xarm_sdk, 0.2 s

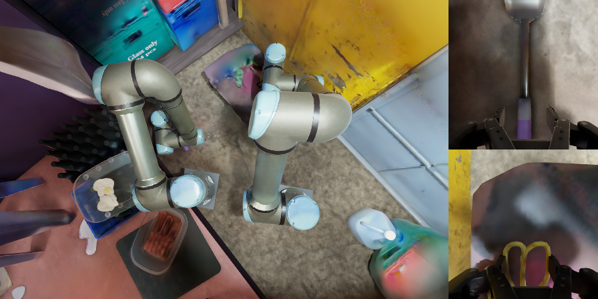R 558 -29 228, 0 0 -100, -75 66 0, 60. L 276 432 58, 0 0 -100, 56 -83 0, 62. Camera 86 10 1391, 10 10 -99, 17 -98 -9
right.set_servo_cartesian([557.8, -28.9, 228.0, -179.7, 0.1, -131.6])
right.set_gripper_position(584)
left.set_servo_cartesian([275.5, 431.6, 57.5, 180.0, 0.0, 34.2])
left.set_gripper_position(602)

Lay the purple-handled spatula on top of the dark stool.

right.set_servo_cartesian([554.5, -26.7, 212.3, -179.7, 0.1, -131.6])
right.set_gripper_position(491)
left.set_servo_cartesian([274.8, 430.8, 43.9, 180.0, 0.2, 34.2])
left.set_gripper_position(603)
